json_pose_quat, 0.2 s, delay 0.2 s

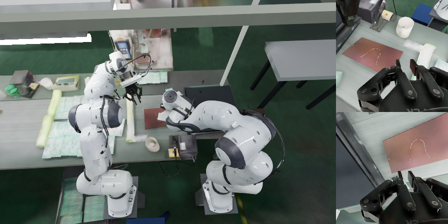R 475 -26 181, 33 -1 -94, 20 98 6, 20. L 529 197 207, -57 -31 -76, -49 87 1, 28. Camera -132 3 1217, 49 -1 -87, -4 -100 -1
{"right": {"position": [0.475, -0.026, 0.181], "rotation": [0.168, 0.106, 0.980, 0.014], "gripper": 0.020}, "left": {"position": [0.529, 0.197, 0.207], "rotation": [0.335, 0.239, -0.907, 0.084], "gripper": 0.028}}

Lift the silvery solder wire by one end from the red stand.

{"right": {"position": [0.499, 0.013, 0.138], "rotation": [0.155, 0.126, 0.980, 0.016]}, "left": {"position": [0.560, 0.172, 0.181], "rotation": [0.406, 0.265, -0.866, 0.123]}}
